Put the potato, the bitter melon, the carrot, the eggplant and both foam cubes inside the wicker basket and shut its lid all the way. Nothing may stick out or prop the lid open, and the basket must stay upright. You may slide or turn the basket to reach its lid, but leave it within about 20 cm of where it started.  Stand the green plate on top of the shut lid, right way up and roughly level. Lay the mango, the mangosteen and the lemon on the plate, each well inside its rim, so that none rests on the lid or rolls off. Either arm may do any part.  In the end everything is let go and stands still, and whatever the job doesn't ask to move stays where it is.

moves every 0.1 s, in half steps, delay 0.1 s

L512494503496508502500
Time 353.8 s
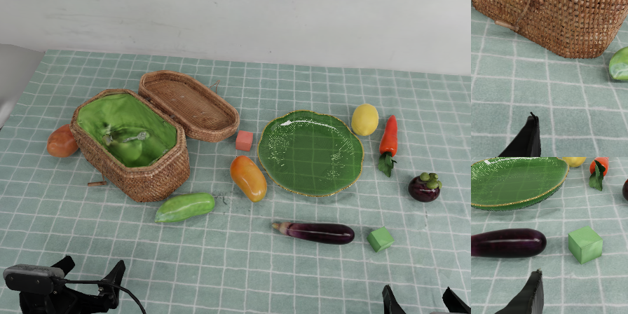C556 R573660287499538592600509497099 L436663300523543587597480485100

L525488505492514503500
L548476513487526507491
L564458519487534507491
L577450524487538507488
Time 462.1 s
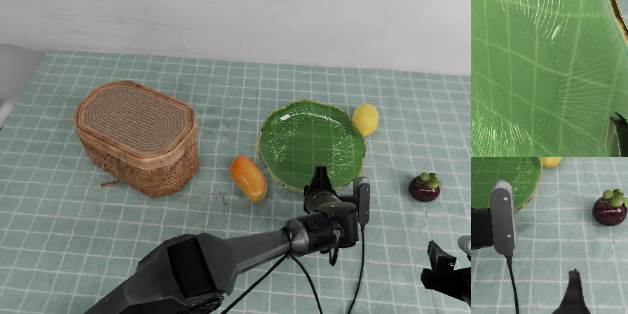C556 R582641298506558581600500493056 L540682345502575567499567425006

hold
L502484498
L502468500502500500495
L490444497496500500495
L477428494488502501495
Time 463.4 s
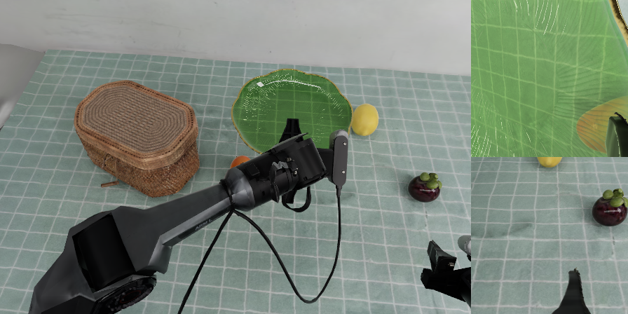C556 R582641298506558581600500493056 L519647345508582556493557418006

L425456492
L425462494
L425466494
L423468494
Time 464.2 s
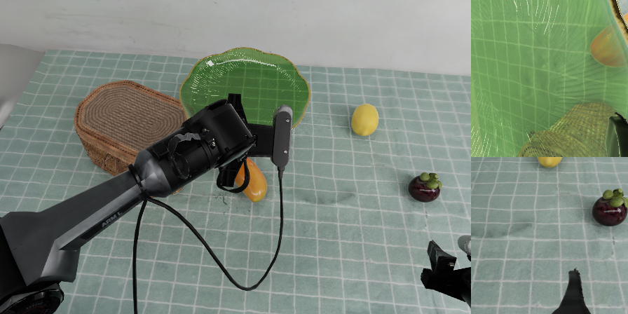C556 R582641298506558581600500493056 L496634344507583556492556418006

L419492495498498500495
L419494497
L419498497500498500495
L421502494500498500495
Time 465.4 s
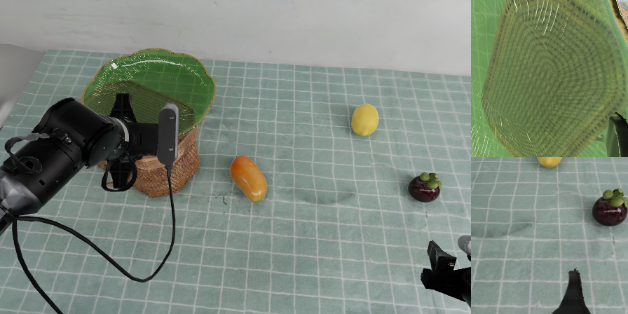C556 R582641298506558581600500493056 L452633341501584555498555416006

L476530499502500498495
L478532498
L480530500
L490528501
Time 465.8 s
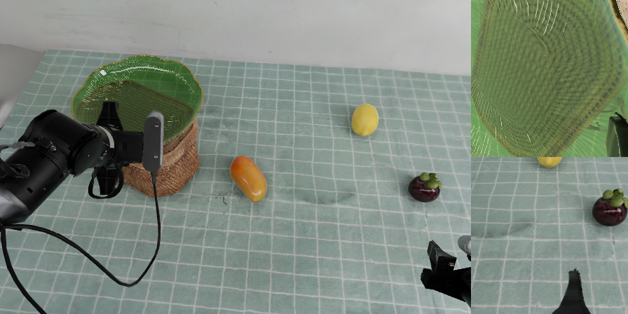C556 R582641298506558581600500493056 L447637341501584555498555416006

L500524500
L504524502
L506524501
L506520501
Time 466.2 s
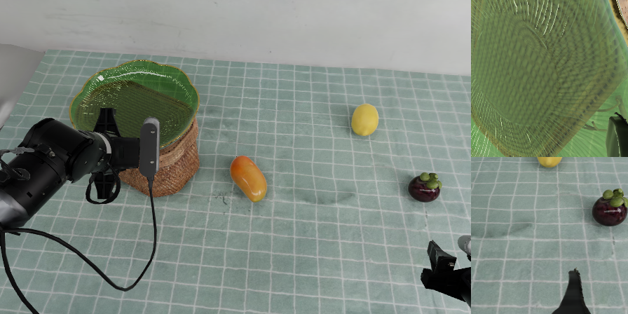C556 R582641298506558581600500493056 L446640341501583555497555417006

L504516502
L504510502
L504508500
L504508500
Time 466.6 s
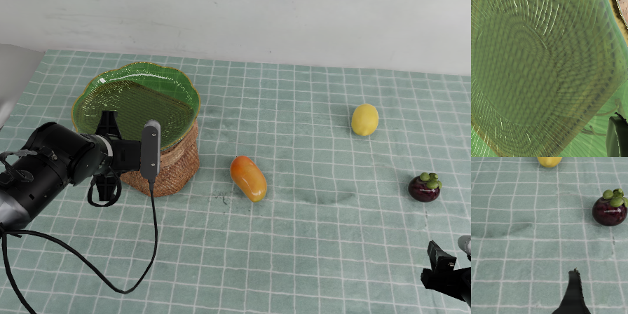C556 R582641298506558581600500493056 L447641341501583555498555417006

L502506504500498496530
L503502508500498496530
L503502506498498498521
L500506500
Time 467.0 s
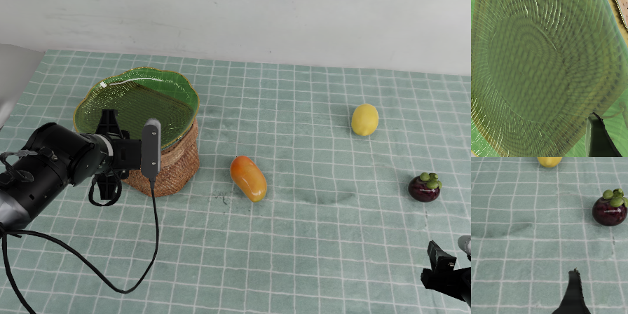C556 R582641298506558581600500493056 L447641342503582557498557418032

L500510498494498501500
L500512496494498501500
L500512496494498501500
L500514496492498501500
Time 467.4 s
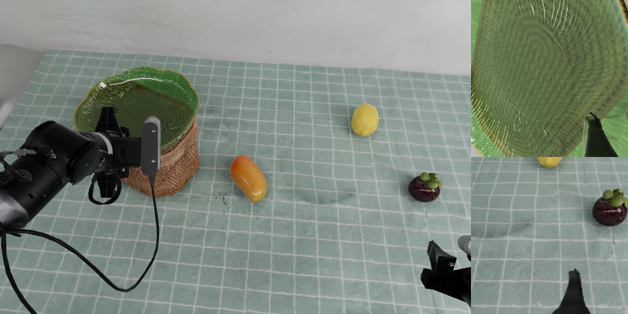C556 R582641298506558581600500493056 L447640342503582558499558418034

L500512496494500501500
L499510494494500501500
L499508494
L500506496
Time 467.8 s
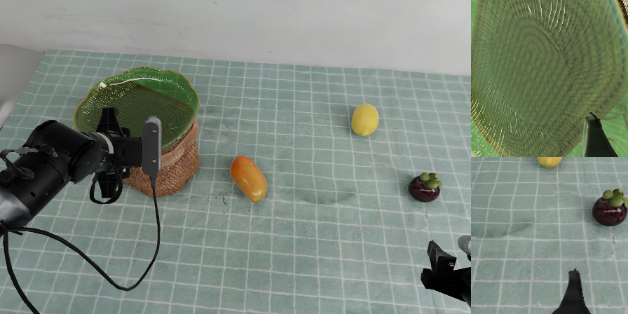C556 R582641298506558581600500493056 L447641342503583556499556417034

L500504498
hold
hold
L499480486
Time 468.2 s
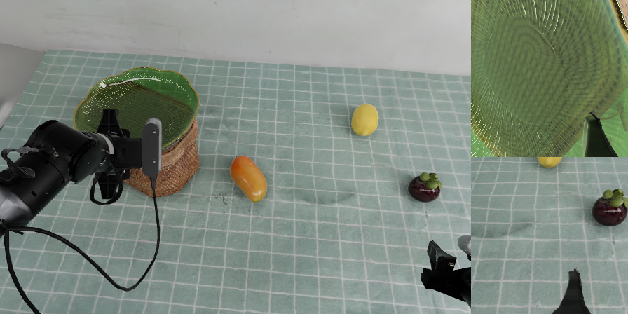C556 R582641298506558581600500493056 L447641342502583555499555417034

L499462472
L503428451500496498500
L509402439502494496500
L527412449502482486500
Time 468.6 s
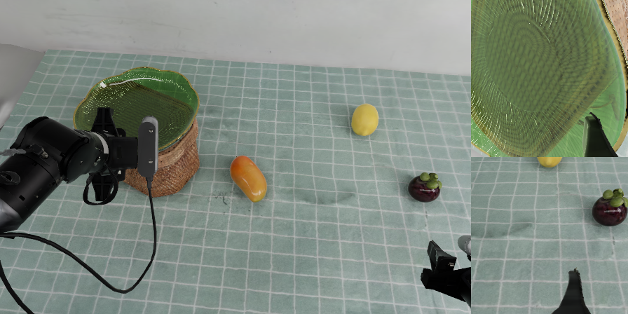C556 R582641298506558581600500493056 L448633336502584554500554416034

L538434464504470479500
L549464487503462475500
L552480500503460474500
L555496510503458474511
